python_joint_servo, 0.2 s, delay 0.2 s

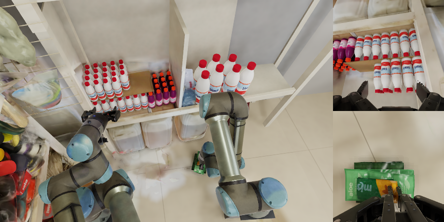R joints 95 -13 133 -212 -90 -67, 301 -219 92, 0 1 -100, -95 30 0, 9. L joints -62 -33 -152 -30 65 18, 372 300 744, 85 -1 -52, 3 100 1, 87. Camera -131 47 1477, 54 -3 -84, -5 -100 0
right.servo_j([1.654, -0.221, 2.327, -3.696, -1.568, -1.166])
right.gripper.move(0.009)
left.servo_j([-1.087, -0.578, -2.653, -0.525, 1.138, 0.309])
left.gripper.move(0.087)

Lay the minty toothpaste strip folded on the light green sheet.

right.servo_j([1.663, -0.210, 2.319, -3.698, -1.575, -1.163])
right.gripper.move(0.003)
